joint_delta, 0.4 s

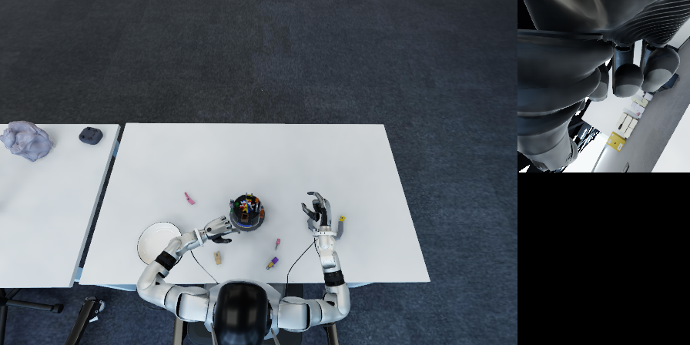R joints -7 -55 5 -13 24 10 -9, 365 -184 259, 43 89 13, 79 -44 42, 35, tips -39 71 131, -37 119 130, -32 75 77, -47 78 73, -57 81 60. L joints -11 62 -33 -8 20 -34 0, 244 69 139, -16 -66 -74, 59 -66 46, 36, tips 12 72 133, 10 122 131, 14 81 76, 29 84 75, 42 84 66. Camera -6 -28 1121, 48 2 -88, 8 -100 2

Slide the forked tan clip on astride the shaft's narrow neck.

R569511441517452401447504t500500500i500499500 L363483353647582268345497i500501500l500500500
